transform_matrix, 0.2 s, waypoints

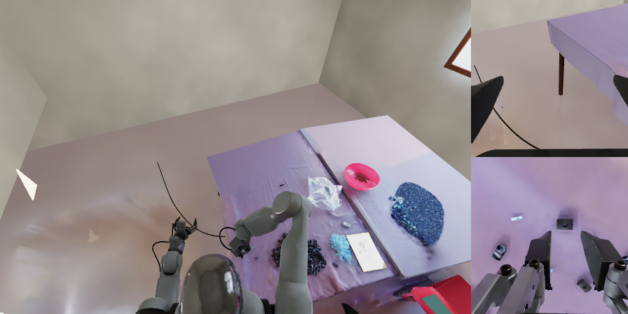R 381 -94 34, 0 -1 -100, 73 68 0, 29. L 539 230 172, 95 -11 -29, -12 -99 -2, 98. Camera -84 -57 1348, 68 0 -73, -3 -100 -2
right matrix: -0.680 0.733 0.003 0.381 0.733 0.680 -0.010 -0.094 -0.009 -0.005 -1.000 0.034; gripper: 0.029
left matrix: 0.282 -0.120 0.952 0.539 -0.049 -0.993 -0.111 0.230 0.958 -0.015 -0.286 0.172; gripper: 0.098

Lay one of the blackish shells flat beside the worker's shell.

right matrix: -0.681 0.732 -0.002 0.380 0.732 0.681 -0.005 -0.092 -0.002 -0.005 -1.000 0.034; gripper: 0.030
